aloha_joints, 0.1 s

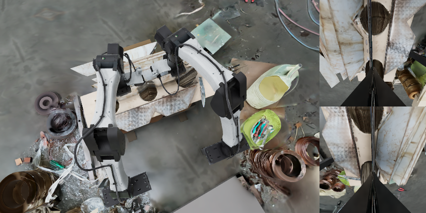R joints 16 124 117 -82 0 -74, 405 -130 128, 2 0 -100, 100 0 2, 2. L joints -19 126 121 -84 -1 70, 405 109 129, 2 2 -100, -100 0 -2, 2. Camera 81 58 892, 25 -9 -96, -36 -93 0
[-0.340, 2.199, 2.107, -1.465, -0.022, 1.227, 0.02, 0.287, 2.163, 2.034, -1.426, 0.007, -1.285, 0.02]

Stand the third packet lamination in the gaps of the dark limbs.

[-0.329, 2.206, 2.058, -1.408, -0.021, 1.239, 0.00, 0.290, 2.182, 2.030, -1.399, 0.012, -1.283, 0.00]
